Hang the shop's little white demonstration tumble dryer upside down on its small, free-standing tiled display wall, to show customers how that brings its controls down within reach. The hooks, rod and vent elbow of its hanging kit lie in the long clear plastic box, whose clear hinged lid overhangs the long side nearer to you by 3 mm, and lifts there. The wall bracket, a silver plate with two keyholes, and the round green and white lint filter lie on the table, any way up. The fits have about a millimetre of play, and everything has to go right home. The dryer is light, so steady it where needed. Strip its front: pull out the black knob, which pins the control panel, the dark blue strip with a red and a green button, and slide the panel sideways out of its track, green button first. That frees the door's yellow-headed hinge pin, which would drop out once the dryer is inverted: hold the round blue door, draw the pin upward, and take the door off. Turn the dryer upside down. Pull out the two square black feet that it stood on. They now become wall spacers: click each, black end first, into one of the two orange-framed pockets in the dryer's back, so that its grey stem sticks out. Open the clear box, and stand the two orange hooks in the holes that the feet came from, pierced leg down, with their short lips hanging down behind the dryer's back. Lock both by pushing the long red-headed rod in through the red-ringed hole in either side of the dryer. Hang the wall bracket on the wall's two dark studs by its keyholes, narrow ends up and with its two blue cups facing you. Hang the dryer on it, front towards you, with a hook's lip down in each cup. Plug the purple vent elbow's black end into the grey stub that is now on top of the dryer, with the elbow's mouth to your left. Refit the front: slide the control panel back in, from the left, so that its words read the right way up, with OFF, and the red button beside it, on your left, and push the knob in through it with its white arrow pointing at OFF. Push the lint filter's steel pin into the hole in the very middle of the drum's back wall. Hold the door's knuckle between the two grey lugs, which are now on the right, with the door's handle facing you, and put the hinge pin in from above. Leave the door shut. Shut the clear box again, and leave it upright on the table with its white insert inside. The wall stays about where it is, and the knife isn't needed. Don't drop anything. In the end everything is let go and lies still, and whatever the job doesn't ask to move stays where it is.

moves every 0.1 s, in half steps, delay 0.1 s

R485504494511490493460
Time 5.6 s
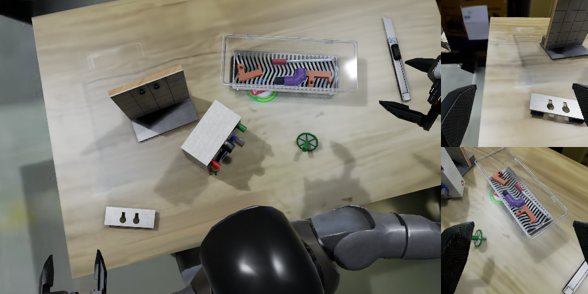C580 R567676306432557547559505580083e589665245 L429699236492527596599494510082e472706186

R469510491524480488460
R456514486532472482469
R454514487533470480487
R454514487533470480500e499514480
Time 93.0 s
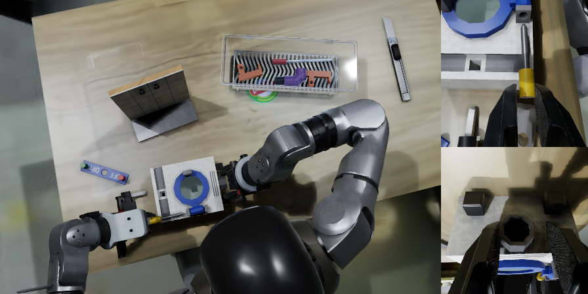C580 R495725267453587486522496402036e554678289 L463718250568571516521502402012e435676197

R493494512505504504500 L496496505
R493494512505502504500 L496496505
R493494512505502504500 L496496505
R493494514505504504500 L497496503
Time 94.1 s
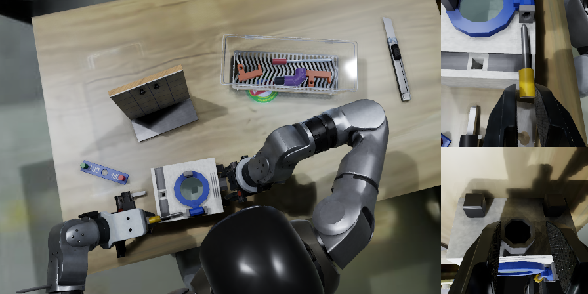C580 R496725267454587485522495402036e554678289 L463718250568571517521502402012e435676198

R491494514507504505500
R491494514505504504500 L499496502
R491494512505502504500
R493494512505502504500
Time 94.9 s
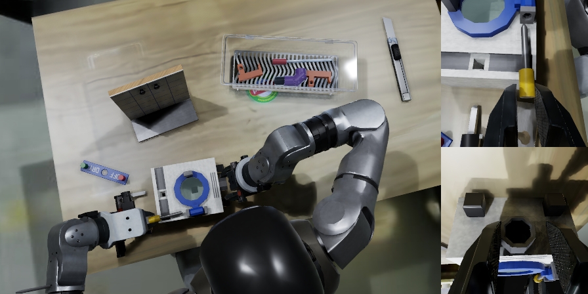C580 R496725267453587486522495402036e554678289 L462718250568571517522503402012e435675198

R493494512505502504500
R496494511505502504500
R493494512506502502500
R493494514507504505500
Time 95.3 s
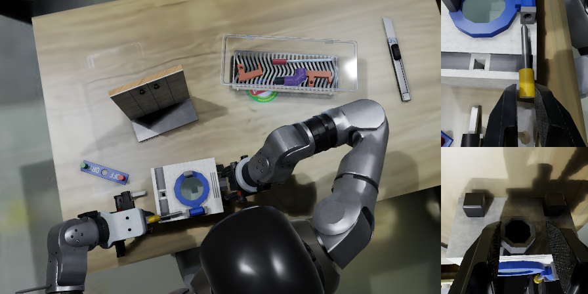C580 R496725267454587485522495403036e554678289 L462718250568571517522503402012e435675198

R493494514505504504500
R493494514505504504500
R491492514505502504500
R491494514505502504500
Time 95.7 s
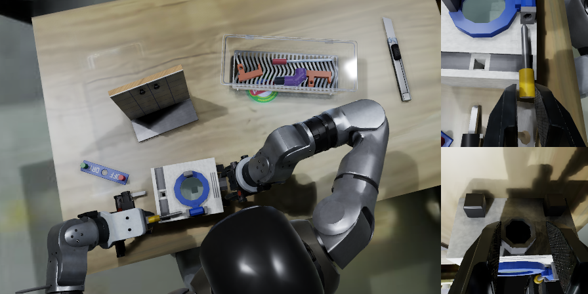C580 R496725267454587485522495402036e554678289 L462718250568571517522503402012e435675198

R491494514507504505500
R490494515507504505500
R491492514507504505500
R491494512505502504500
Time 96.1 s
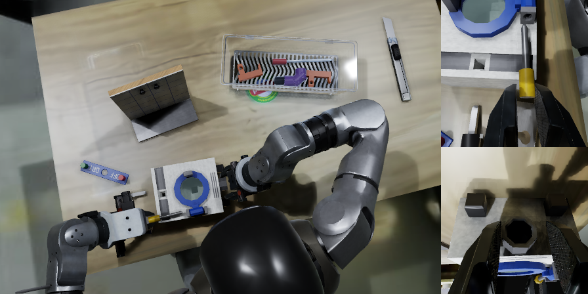C580 R496725267454587486521496402036e554678289 L462718250568571517522503402012e435675198

R491494512505502504500
R491494512505502504500
R491494512505502504500
R491494512505502504500
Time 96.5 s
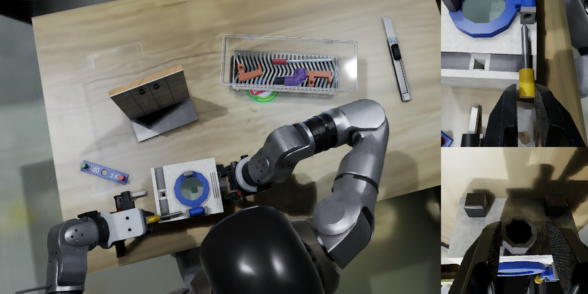C580 R496725267453587486521496402036e554678289 L462718250568571517522503402012e435675197

R497484514505502504500
R501474513505502504500
R504466512
R507464505
R509464505
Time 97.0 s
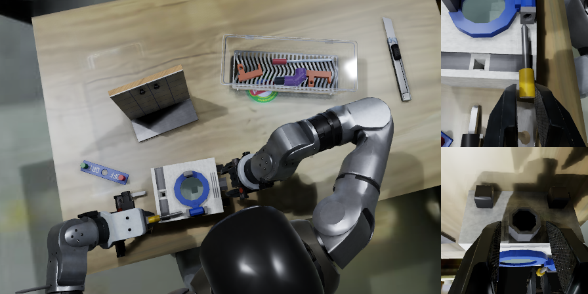C580 R496721268452587487521497402036e556675289 L462718250568571517522503402012e435675197

R511462506
R512454507497510501490
R514446507490520503490
R506458507483530504494
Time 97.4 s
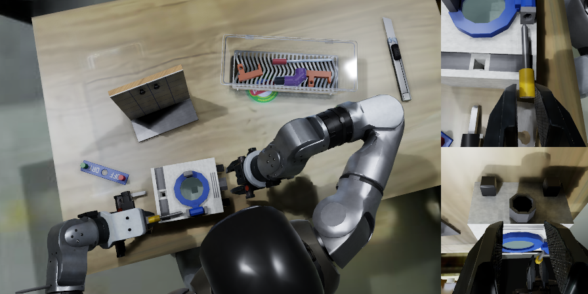C580 R499715269452587488518496402030e559670289 L462718250568571517522503402012e435675197

R495472502478538507500e521498489
R487484501474540505500e514510490
R487486506473542505500
R488486510474542505500
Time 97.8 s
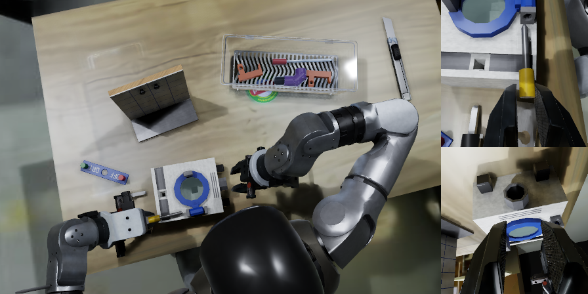C580 R500711268449585486499483401027e563668287 L462718250568571517522503402012e435675197

R492488510473542505500
R490488509471542504500
R490488509471542504500
R490488509469540503500
